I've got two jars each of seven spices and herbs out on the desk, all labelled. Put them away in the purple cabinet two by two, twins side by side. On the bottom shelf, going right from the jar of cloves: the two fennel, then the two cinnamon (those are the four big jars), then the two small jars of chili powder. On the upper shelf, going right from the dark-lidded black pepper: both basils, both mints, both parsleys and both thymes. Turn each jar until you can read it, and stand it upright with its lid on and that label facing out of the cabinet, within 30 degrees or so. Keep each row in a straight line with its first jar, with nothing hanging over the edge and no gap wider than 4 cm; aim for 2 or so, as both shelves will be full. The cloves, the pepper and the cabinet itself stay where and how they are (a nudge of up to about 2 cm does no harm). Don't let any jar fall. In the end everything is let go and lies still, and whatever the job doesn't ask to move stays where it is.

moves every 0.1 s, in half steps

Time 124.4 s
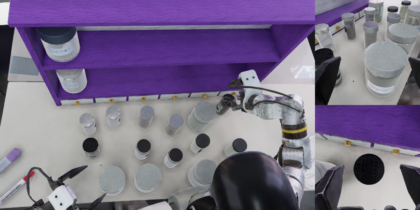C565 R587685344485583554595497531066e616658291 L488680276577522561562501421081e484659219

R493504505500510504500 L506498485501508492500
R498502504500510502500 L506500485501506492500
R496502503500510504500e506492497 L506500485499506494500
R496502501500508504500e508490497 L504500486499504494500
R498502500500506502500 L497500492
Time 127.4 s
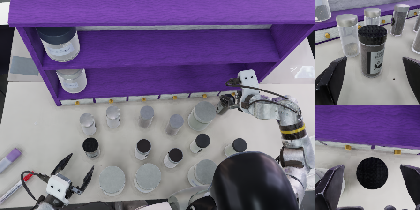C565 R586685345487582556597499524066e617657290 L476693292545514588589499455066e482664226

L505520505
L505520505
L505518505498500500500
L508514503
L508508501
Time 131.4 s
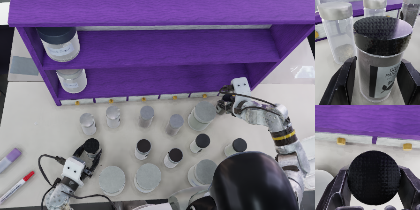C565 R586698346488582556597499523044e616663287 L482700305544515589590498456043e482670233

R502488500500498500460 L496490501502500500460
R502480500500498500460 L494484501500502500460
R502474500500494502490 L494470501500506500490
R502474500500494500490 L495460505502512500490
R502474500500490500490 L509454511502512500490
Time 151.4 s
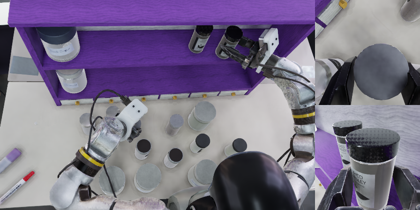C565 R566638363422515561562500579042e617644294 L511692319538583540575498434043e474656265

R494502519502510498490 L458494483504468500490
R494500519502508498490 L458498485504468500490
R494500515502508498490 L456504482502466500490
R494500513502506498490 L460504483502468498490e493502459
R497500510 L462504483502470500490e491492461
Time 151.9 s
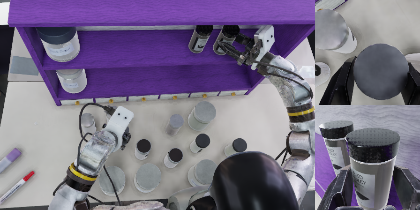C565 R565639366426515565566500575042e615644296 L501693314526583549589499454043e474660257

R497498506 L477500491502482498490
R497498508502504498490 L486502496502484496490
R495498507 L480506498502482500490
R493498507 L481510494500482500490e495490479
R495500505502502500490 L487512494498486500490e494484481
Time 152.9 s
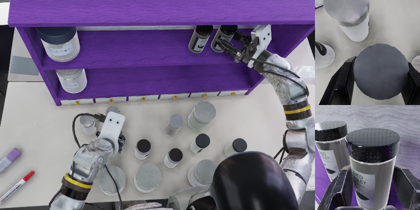C565 R564639369428514567568501573042e613645297 L497697313518582554596499471043e473659251

L495508495
L496506498
L496506498
L496506498
L498504498
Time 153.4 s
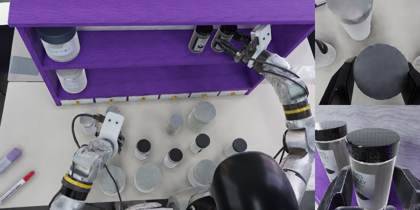C565 R564639369428515568568500573042e613645297 L497697313517582554596499472043e473659251

hold
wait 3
R498500498500502500517 L500500498500500500525
R500500498500502500517 L498498498502500500525
R500500498500500500515 L498498498502500500521
R504498500
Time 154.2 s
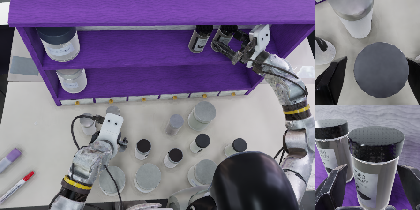C565 R563640369428515568569499573058e614645297 L496698313517582554596498473066e473659250

R511496495 L499492496
R515494490 L497488492
R518494482 L498484488
R515490480 L500482484
R515490476500496500500 L500482484502504500500e494478483
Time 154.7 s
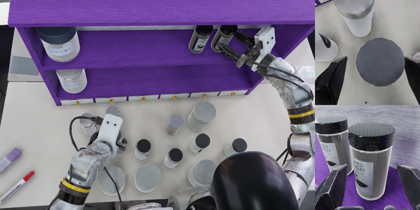C565 R567640366429516568569498572058e616644295 L496695311516582555596499473066e472658248

R513490473498494500500 L500482486e494478481
R516490466496492498500 L500480488504504499500
R513490457494488497500 L501478488504504497500
R507492442489480491500 L500480486504506499500
R500494434488474486500 L498476488506506501500
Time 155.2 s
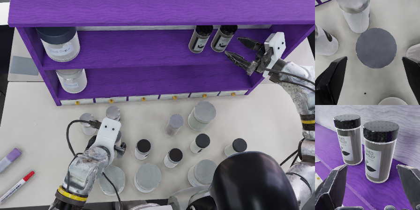C565 R570638358424522561563498578058e621641291 L495692307519581556596497471066e472655244

R490510438484470480500 L496478487508506501500
R481524445483466476500 L494478487508506501500
R477542455481468471500 L494478487508506501500
R483558460482470467500 L494478485508506499500
R481568457484474470500 L494480485508506499500
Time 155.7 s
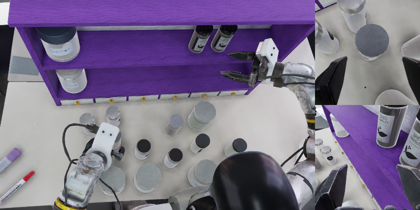C565 R566643346418542537541498591058e621637290 L495688304523578559594497466066e473654238

R478572453486476470500 L494480485508506499500
R479562455489482476500 L495482489508506501500
R481562455491482477500 L494482487510508499500
R482566453491480477500 L494482485510508499500
R483562458493482477500 L492482485512508500500
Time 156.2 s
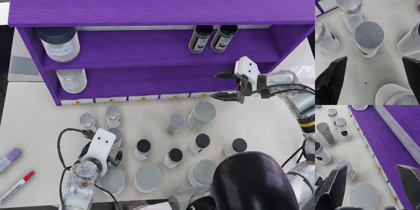C565 R561656336422559521525499597058e620638291 L494684301528573562592498462066e475655231

R481566457493478475500 L494482483514510498500
R479570455495474475500 L493482479517514496500
R486556466495478479500 L492486483514510498500
R485548472498474482500 L492488481517514496500
R483552474499468480500 L495490477517516492500e527500459
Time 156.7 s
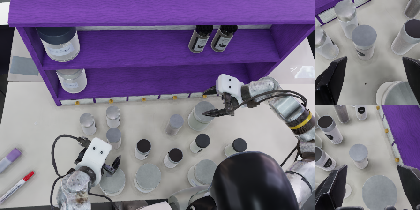C565 R557668327430572504506500600058e618639293 L494681297537563568588498453066e480656223

R477552477501462478500 L492494471519518490500e532502458
R478546481503460476500 L491494473519518490500
R483538492503462476500 L491496473519520490500
R484532496505462478500 L492500469518522488500
R484526502505462478500 L488504464514524488500
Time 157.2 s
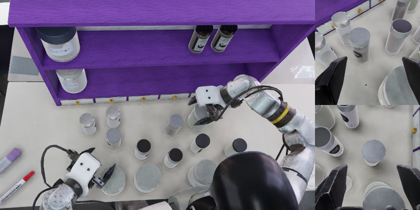C565 R551676323444582485474499596058e610641300 L491679291552548571581500441066e486658217

R485522506507460479500 L487506460512524487500
R489518509509460479500 L486510450500524496500
R493520511508460481500 L485514442494520503500
R493520511510460483500 L485520440489518509500
R493518511510462483500 L487522446489514511500e500466484
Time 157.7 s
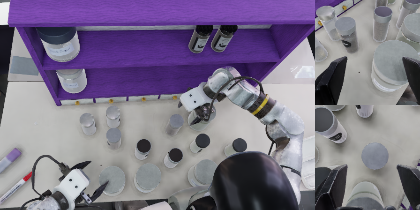C565 R547680324462589475444499583058e599640305 L488681281562548562570500429066e487659216

R499512508507476489500 L491518463491508507500e496464487
R497512508507476491500 L496518471493510505500
R497510508507476491500e475482505 L499518478496512501500
R493510507509472491500e469480506 L497522475494512503500
R500506504505484495500 L498516482494508503500e488470500
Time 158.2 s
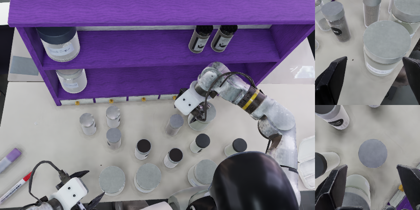C565 R547682325474593475429499570058e593638307 L487685275564554554564501423066e486655215

R498510500502488496500 L498514484494508501500e486464502
R496506501502488496500 L500512486496508500500
R495506505504486497500 L500514488498506500500
R497506506504486497500e482486502 L498514486496508501500
R499504506504486497500e482482502 L498516484494508501500e487478508
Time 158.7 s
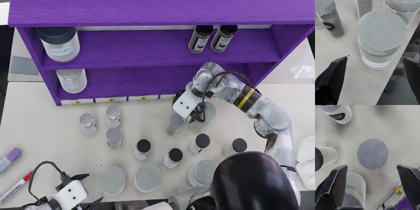C565 R546684326480595475422499562058e590638307 L486688273567557548558501419066e484652216

R496504503504488497500 L498516484494508501500e485472510
R498506500500492498500 L500510488
L501504494
hold
hold
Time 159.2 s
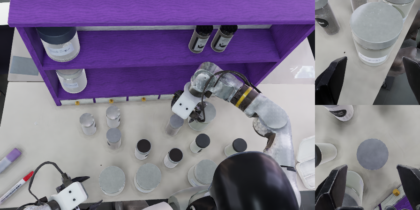C565 R546684326482595475419499558058e588637307 L486690272568558545555501417066e482649217

hold
hold
hold
hold
hold
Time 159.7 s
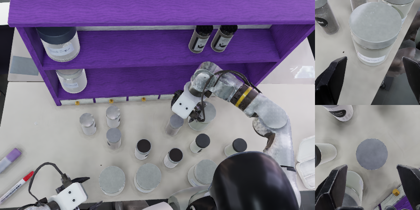C565 R546684326481595475419499559058e588637307 L486690271568558545556499417066e482649217

hold
R496510498500500500507
R495520495500500500507
R493534489
R494542487
R494542487
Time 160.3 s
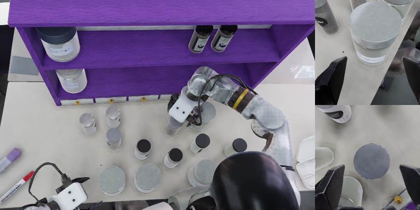C565 R544689324481595475419499559065e587639307 L486690271568558545556499417066e482649217

R493536489
R497528492e496500500
R497524492e496496500
R497520492
R497520492
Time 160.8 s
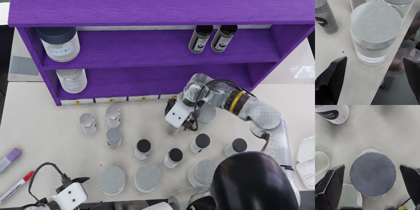C565 R543695323482595476419500559065e586639307 L486690271568558545556499417066e482649217

R497518494
R497520492
R499514494
R502510496
R504506499
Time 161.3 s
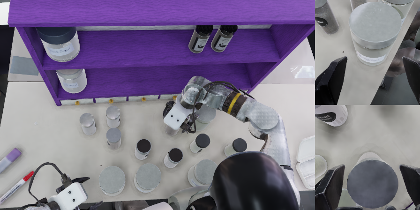C565 R542697322481595475419499559065e586640307 L486690271568558545556499417066e482649217

R504506499
R504504499
R504504499
R502504498
hold
hold
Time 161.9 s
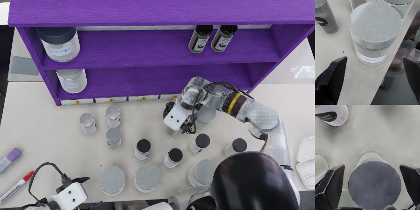C565 R542697322482595475419500559065e586641307 L486690271568558545556499417066e482649217

hold
hold
R500500500500500500460 L505502505500500500516
R500498502502502500460 L511506507500500500516
R500498502502502500460 L515510510500500500509
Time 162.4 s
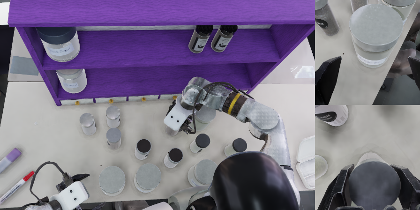C565 R542697322481595475419499559042e586640307 L487690272568557546556499417080e482649217

R502498500500500500460 L517512510e493488505
R500482500500500500460 L517512510e493486507
R498468500500502500460 L519510510
R496444500500508502490 L524510517
R492430499500512504490 L530514518
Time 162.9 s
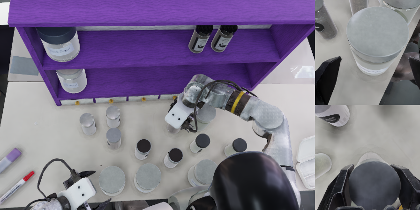C565 R543692322482596477421499561042e587637307 L491692275568558546556499417081e481647218

R492418499500524504490 L532518518
R492420499498530504490 L530518516
R495434495498530502490 L525516513
R495446495498528502490 L523514513
R498454498498528502490 L521514511
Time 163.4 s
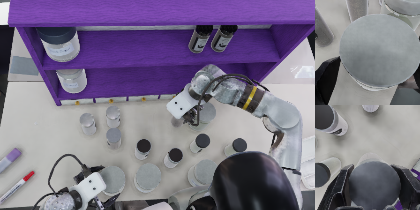C565 R543678323478596481435500576042e590628306 L497695278568558546556499417081e480649219

R498458500498526504490 L521512511
R498466502500522504490 L517510508
R500472504500520504490 L512506503
R501476504500518504490 L506504501
R503478504500516504490e507478491
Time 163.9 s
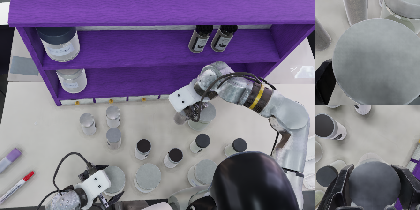C565 R544672323475595484448500585042e592624304 L499697280568558546556499417081e480649220

R504478502502516502490e507476491
R508484503500516502490
R508488503498516502490
R504490502500510502490
R500492502
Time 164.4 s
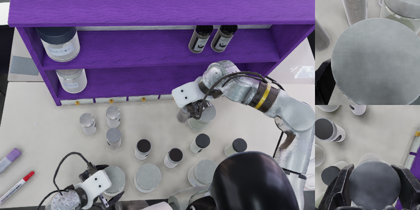C565 R545670324473595486456500590042e593621303 L499697280568558545556499417081e480650220

R498494502
R498494502
R498494502
R496494501
R496496501
R498496502
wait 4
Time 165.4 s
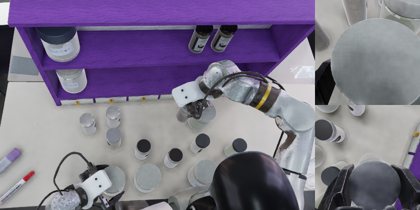C565 R545669324472595487457499590042e594621303 L500697280568558545556499417081e480650220

hold
R512498503500510500490 L500500500500500500460
R521494507500522500490 L500498500500500500460
R533498508500530500490 L500498500500500500460
R537502509498530498490 L500498500500500500460
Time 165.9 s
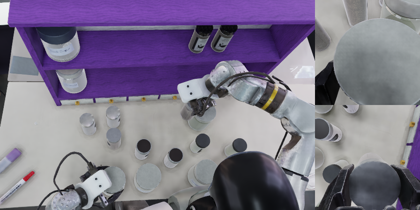C565 R549668326470595492469499595042e597620302 L499697280568558546556499417070e480649220

R551506512498534498490 L496494501500500500460
R561506516498538498490 L496490503
R572506517498542500490 L493486507500496500490
R579508516496544498490 L493482511
R556510507496528498490 L495484509
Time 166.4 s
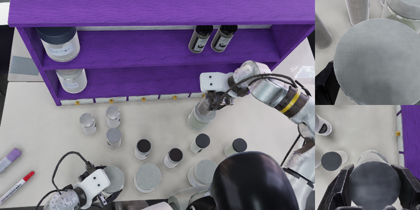C565 R562667330468595501498498600042e606620297 L498696280567559546558498418070e480648220

R555510509496530498490 L495484511504496499490
R563510512496534498490 L492484513504492499490
R576508520498546498490 L488480519504486499490
R572512517496546498490 L483480524504482500490
R566514516496546498490 L480484528504478500490
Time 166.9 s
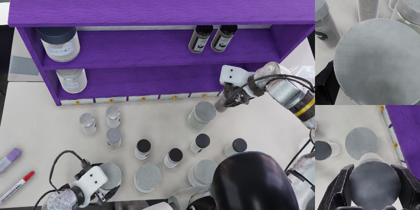C565 R576667334470595510527498596042e612620293 L496694282562559551564498424070e480647219

R564516518496546500490 L480488530504476500490
R558524517496546500490 L482492530504474499490
R554528517496548500490 L484496528504472499490
R548536516498548498490 L485498526504472499490
R544540518498548500490 L485498524502472500490
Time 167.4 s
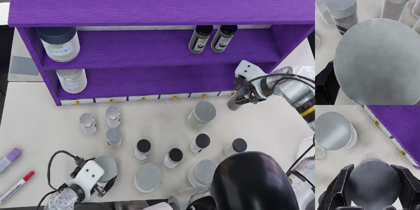C565 R588673338476595519560499580042e615623292 L492694288551559563578499438070e480647219

R537546513498546500490e509534505 L485500520502472500490
R533548512498544500490e509536505 L486500518502472498490
R519540506500536500490 L481498520504472499490
R511532505502530500490 L482500518504474500490
R502534498502526502490 L482500514504474500490
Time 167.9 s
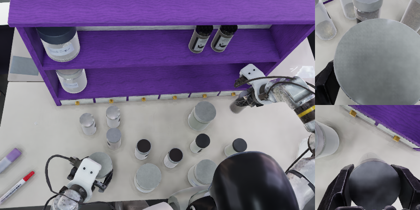C565 R593682340483595525581499559042e617629293 L488695291536559572590499456070e482648217

R503538494500524500490 L482500512504474499490
R497542492500522502490 L489498509504478499490
R493540491500520502490 L493500505502484498490
R491538491500516502490 L498498504502490500490
R491532491500512502490 L498496504502492500490
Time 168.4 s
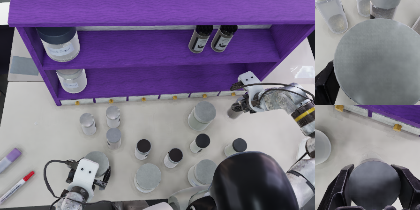C565 R594691338488595528590499544042e619634292 L486696291526559576595499469070e483649216

R491526493500508500490 L498496504502494500490
R491518495 L500494504
R491516495500502502490e504522500 L500496504
R495518493e504526499 L501498504504498499490
R493516495 L500500504
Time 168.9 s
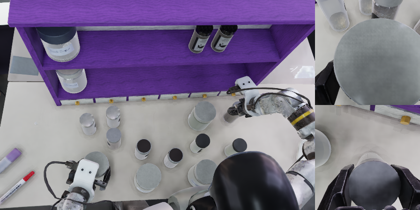C565 R593695337488595527592501540042e619637292 L486697291524559577596498471070e483649215

R496510501504500499490 L500500504
R494516497 L498500504
R494512497 L498498504
R494508497
R495504495
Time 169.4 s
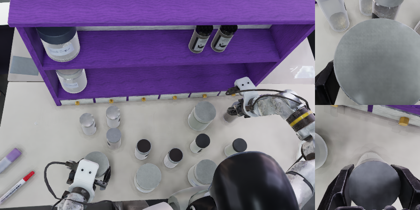C565 R593697338489595529592499539042e620639292 L485697292524559577596498471070e484650215

R497504496
R497504496
R497504496
R496504498
hold
hold
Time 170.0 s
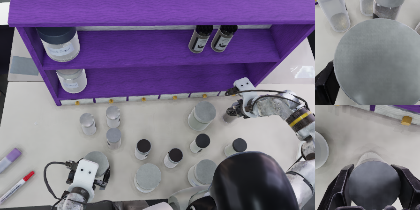C565 R593697337489595529592499540042e620639292 L485697292524558578596499471070e484650215

hold
hold
R500500500500500500540 L500500500500498500514
R500500500500500500540 L500500500500498500513
R500502500500500500534 L500500498500500500510
R502502500500500500514 L500504496
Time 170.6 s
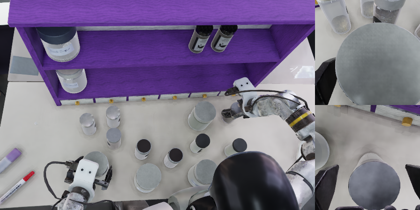C565 R592697337488595529592499540080e620639292 L485696292523557579596499472081e484650215

R501508510510494503500 L499506490
R501514522519490508500 L496506485
R501512526523486509500 L494504481
R500504528525484509500e514518482 L492504481
R498500520521482509500e514514482 L492504481
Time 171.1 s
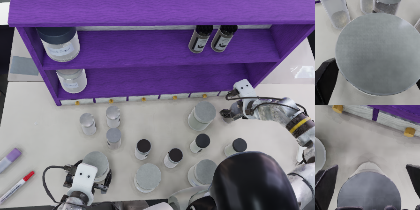C565 R592701340480590538588500547080e622642289 L485697289524557578596498472081e485649214

R500498516521480509500 L492504481
R498488518521480509500 L493504479498502502500
R500492512519482508500 L493504479
R499494506517484508500 L493504473496504501500
R501496504515484508500 L492506469
